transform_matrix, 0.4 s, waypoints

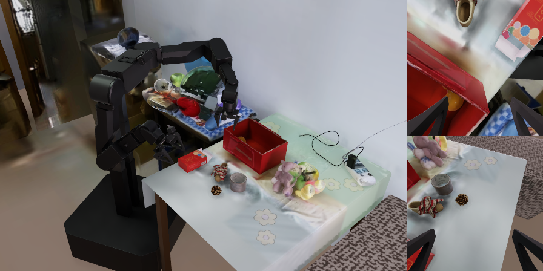R 342 -240 204, 81 -10 -58, -12 -99 0, 99. L 465 97 170, -3 -19 -98, -100 -7 4, 77. Camera 903 -1472 1230, -28 78 -56, 94 33 0
right matrix: 0.573 -0.121 0.810 0.342 -0.073 -0.993 -0.097 -0.240 0.816 -0.003 -0.578 0.204; gripper: 0.099
left matrix: 0.075 -0.997 -0.027 0.465 -0.980 -0.068 -0.189 0.097 0.187 0.041 -0.982 0.170; gripper: 0.077

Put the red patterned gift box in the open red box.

right matrix: 0.574 -0.121 0.810 0.342 -0.072 -0.993 -0.097 -0.240 0.816 -0.003 -0.579 0.204
left matrix: -0.352 -0.923 -0.157 0.385 -0.856 0.385 -0.344 0.013 0.378 0.014 -0.926 0.128; gripper: 0.078
